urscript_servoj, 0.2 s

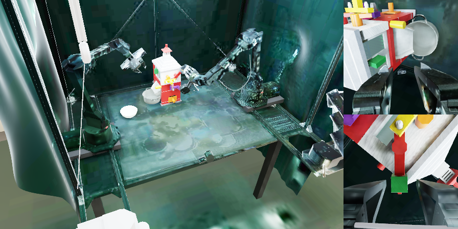R joints 8 11 24 -84 81 -3, 153 -69 235, 96 20 -17, 0 65 76, 41. L joints 48 -12 19 -26 60 145, 224 157 254, 2 -55 -84, 1 84 -55, 30. Camera -1021 484 936, 73 -30 -62, -38 -93 0
servoj([0.1309, 0.1941, 0.4264, -1.4684, 1.4135, -0.0564]) # right
rq_move(65) # right
servoj([0.8368, -0.2129, 0.3340, -0.4523, 1.0533, 2.5328]) # left
rq_move(118) # left

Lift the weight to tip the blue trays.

servoj([0.1275, 0.1946, 0.4347, -1.4709, 1.4118, -0.0512]) # right
rq_move(62) # right
rq_move(113) # left
